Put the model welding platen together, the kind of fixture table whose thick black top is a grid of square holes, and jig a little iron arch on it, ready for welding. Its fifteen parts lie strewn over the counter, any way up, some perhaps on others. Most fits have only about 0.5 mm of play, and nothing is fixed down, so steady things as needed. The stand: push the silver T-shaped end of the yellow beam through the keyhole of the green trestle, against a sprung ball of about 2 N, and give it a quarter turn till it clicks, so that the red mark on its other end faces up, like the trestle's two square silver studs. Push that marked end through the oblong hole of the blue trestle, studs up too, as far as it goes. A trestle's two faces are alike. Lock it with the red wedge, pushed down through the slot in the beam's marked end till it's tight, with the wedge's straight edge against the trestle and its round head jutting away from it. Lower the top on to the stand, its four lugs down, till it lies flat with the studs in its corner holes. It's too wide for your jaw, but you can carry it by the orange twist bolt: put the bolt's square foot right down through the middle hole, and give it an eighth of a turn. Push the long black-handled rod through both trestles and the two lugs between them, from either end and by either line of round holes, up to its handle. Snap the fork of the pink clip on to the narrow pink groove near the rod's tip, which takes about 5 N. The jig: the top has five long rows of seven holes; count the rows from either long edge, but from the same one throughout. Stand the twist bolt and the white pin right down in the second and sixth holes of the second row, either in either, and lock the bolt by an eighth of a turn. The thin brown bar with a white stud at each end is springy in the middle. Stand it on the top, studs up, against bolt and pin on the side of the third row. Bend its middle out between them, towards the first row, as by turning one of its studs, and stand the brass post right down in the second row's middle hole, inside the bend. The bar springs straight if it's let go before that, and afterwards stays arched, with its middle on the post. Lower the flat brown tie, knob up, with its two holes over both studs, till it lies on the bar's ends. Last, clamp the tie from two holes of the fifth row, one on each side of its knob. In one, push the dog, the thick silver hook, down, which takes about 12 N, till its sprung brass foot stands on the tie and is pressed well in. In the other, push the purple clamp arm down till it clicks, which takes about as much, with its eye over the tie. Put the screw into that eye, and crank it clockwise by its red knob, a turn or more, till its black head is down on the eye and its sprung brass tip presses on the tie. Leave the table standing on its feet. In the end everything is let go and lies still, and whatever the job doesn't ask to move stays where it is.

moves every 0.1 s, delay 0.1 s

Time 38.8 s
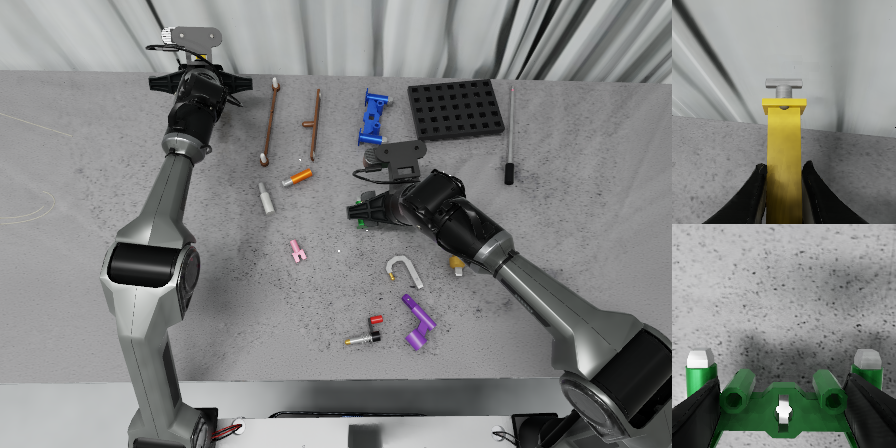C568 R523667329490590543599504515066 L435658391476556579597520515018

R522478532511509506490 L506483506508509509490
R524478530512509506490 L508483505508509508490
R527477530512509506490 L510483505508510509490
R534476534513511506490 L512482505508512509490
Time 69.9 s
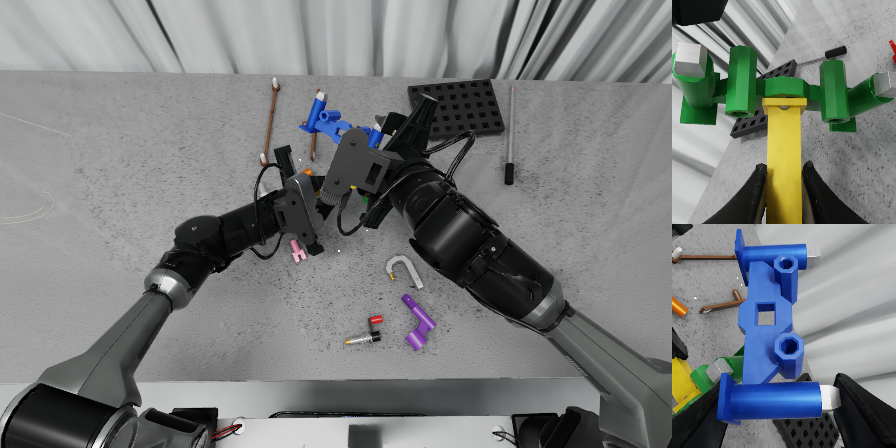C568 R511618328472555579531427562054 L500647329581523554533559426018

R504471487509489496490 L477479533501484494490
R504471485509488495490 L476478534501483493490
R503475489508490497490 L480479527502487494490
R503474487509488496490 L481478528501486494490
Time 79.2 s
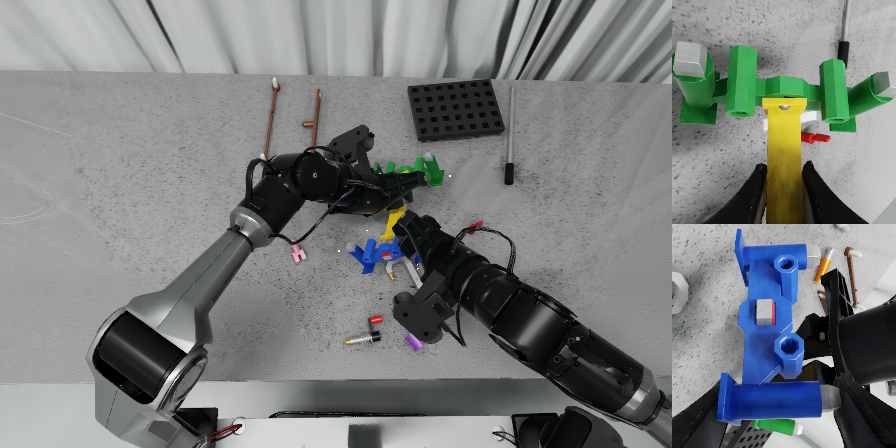C568 R524639302463569562436433537054 L525654324567569527572431498018

L499499492
L499500493
L499500493
L499500493
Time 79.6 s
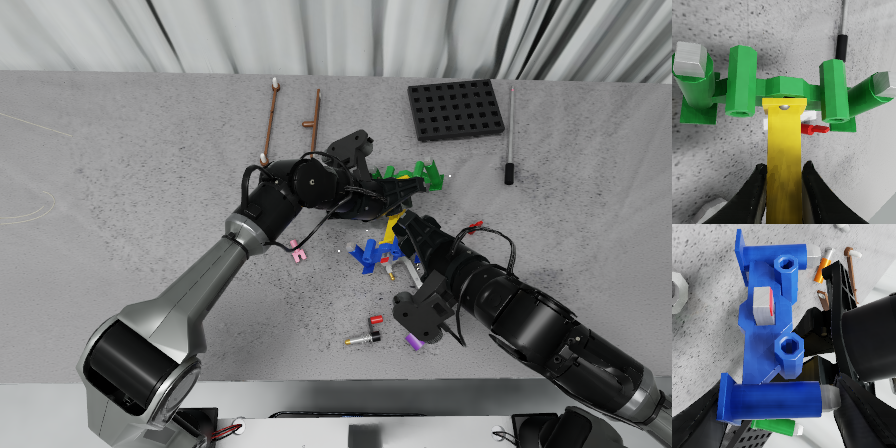C568 R524639302463569562436433537054 L524654322567569527572431498018

L499500494
L500501496
L501501495
L501501495
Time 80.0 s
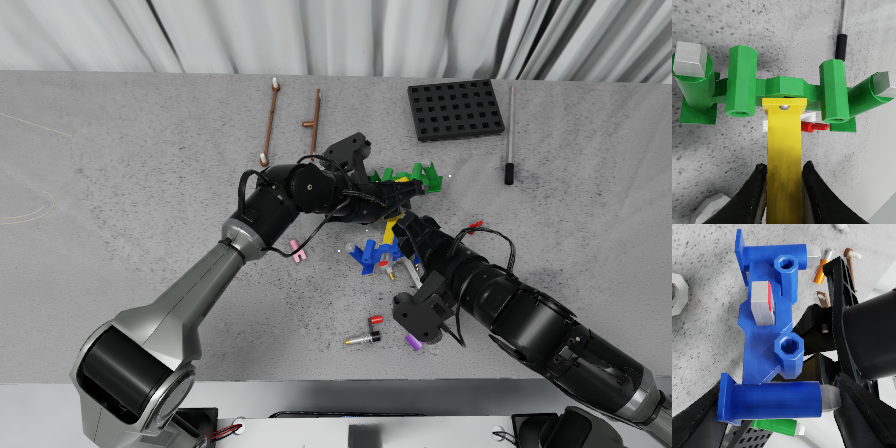C568 R524639301463569562436433537054 L524653321567568529572430498018

L502501495
L502501495
L502501495
L502501495
L502501495
L502501495
L502501496
L502501496
L500500500500500500490
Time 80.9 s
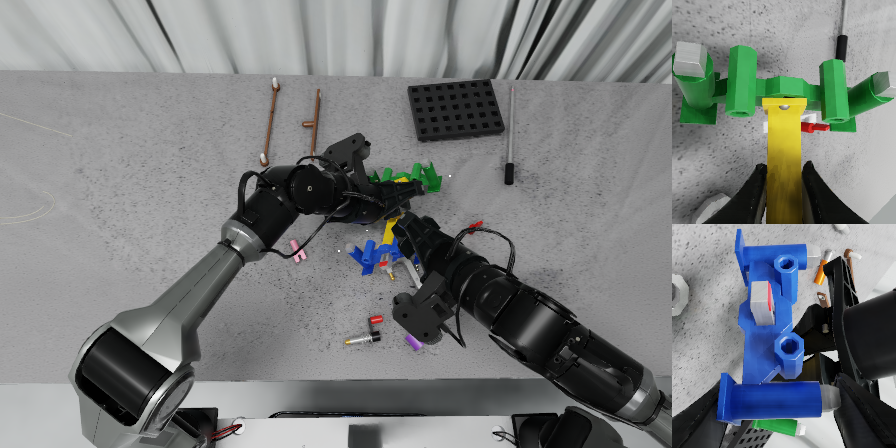C568 R524639301463569562436433537054 L524653321567569529572431498018

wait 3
R500500501500501500515
R500500501500501500515
R500500501500500500512
L498500504
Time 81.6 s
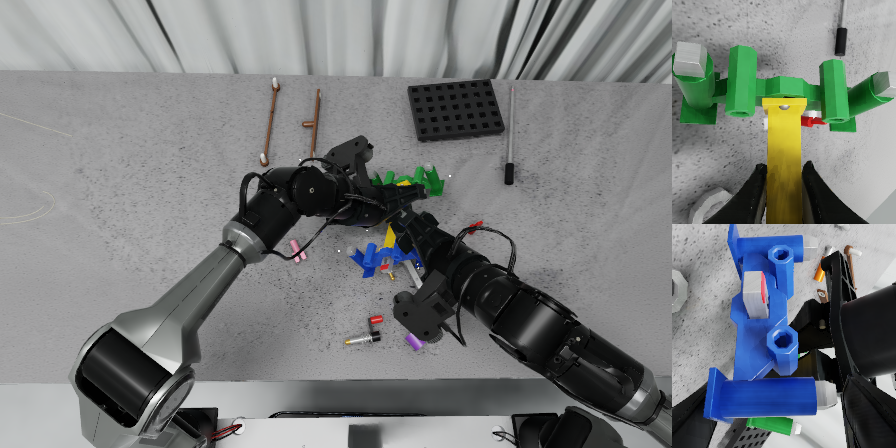C568 R524639302464569563436432537067 L525653319567569527572431497018

R498501498 L496499508
R498500498 L496499508
R502494492 L497499507
R505488486 L498499506
R512485482498501501500 L499499504
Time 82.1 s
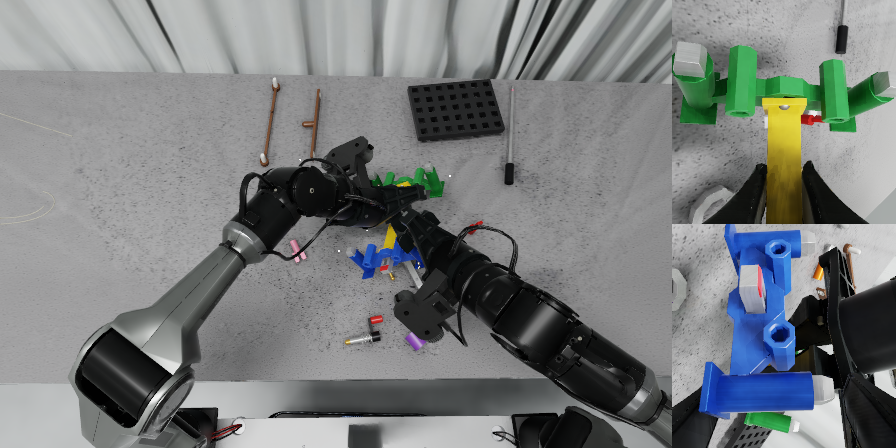C568 R525638301463569563437432537067 L524653320567569528572431497018

R516485480497503502500 L500499503
R520495484493506505500 L500502504504504502490
R522504487490509508500 L501505505508509505490
R524512490487512511500 L501508507512514508490
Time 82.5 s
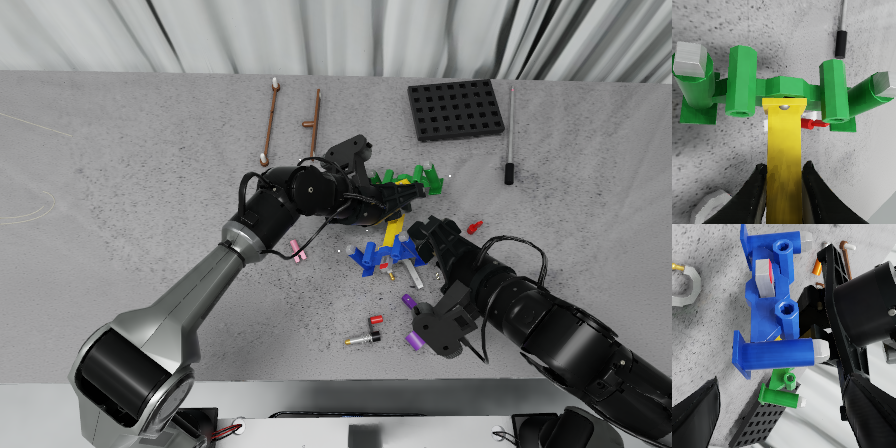C568 R530633296462569562442430543067 L524653321567569528573432494018

R525518491485513512500 L501510508514518510490
R523520491484514512500 L501511507515519510490
R520520491484514513500 L501511506514520510490
R517519490485514514500 L501511505514520510490
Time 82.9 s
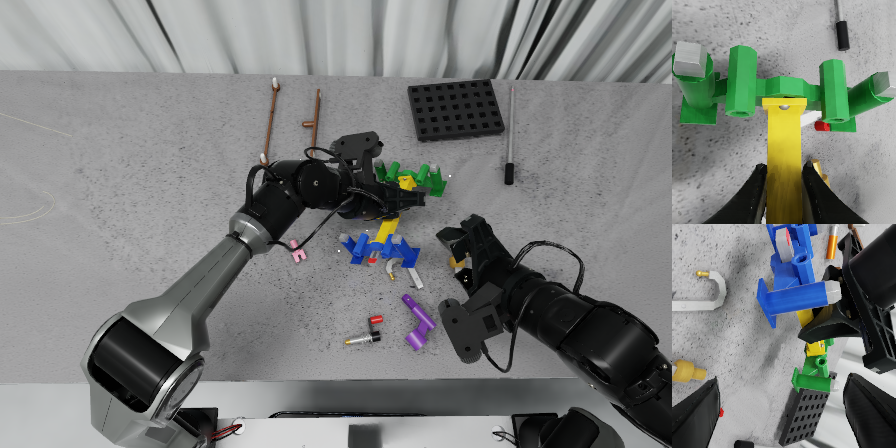C568 R538636294462572559460430560067 L524656324566570527575441470018

R516518490485514515500 L500511505514520511490
R513517490486514517500 L499511505514520511490
R511515490486514518500 L499510505514521510490
R508514490487514518500 L499510505513521510490
